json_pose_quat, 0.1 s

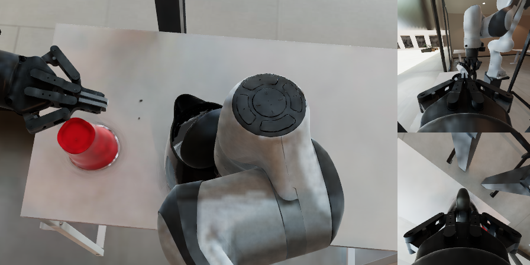R 327 -48 204, 0 2 -100, -59 81 2, 31. L 404 163 302, -13 -98 -15, -99 14 -3, 1. Camera 133 -3 1019, 32 3 -95, 8 -100 0
{"right": {"position": [0.327, -0.048, 0.204], "rotation": [0.001, -0.308, 0.951, 0.009], "gripper": 0.031}, "left": {"position": [0.404, 0.163, 0.302], "rotation": [0.484, 0.491, -0.578, 0.437], "gripper": 0.001}}

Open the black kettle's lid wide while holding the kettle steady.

{"right": {"position": [0.310, -0.043, 0.208], "rotation": [0.000, -0.177, 0.984, 0.001], "gripper": 0.021}, "left": {"position": [0.402, 0.167, 0.300], "rotation": [0.500, 0.491, -0.572, 0.426], "gripper": 0.000}}
